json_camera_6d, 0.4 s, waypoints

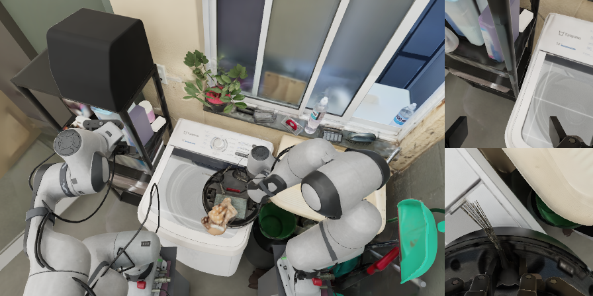R 155 177 1286, 4 46 89, 54 74 -40, 25. L -392 13 987, -2 7 100, 100 -1 2, 88. Camera 1438, 1 -53 -85
{"right": {"position": [0.155, 0.177, 1.286], "rotation": [0.840, -0.496, 0.220, 0.541, 0.739, -0.401], "gripper": 0.025}, "left": {"position": [-0.392, 0.013, 0.987], "rotation": [-0.009, -0.997, 0.074, 1.000, -0.007, 0.019], "gripper": 0.088}}

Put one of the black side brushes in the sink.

{"right": {"position": [0.156, 0.152, 1.242], "rotation": [0.841, -0.494, 0.219, 0.539, 0.740, -0.402], "gripper": 0.000}, "left": {"position": [-0.392, 0.013, 0.987], "rotation": [-0.009, -0.997, 0.074, 1.000, -0.007, 0.019], "gripper": 0.088}}
